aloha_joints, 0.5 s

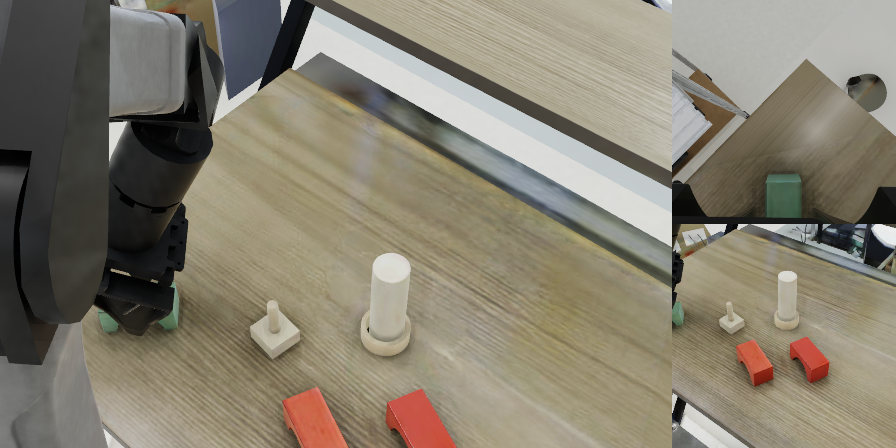R joints 37 99 59 -53 -28 -97, 198 198 24, -32 34 -88, 73 68 0, 48. Camera -18 -200 621, 49 42 -76, 65 -76 0
[0.639, 1.722, 1.026, -0.931, -0.484, -1.694, 0.66]

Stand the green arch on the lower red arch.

[0.639, 1.722, 1.025, -0.930, -0.485, -1.682, 0.26]
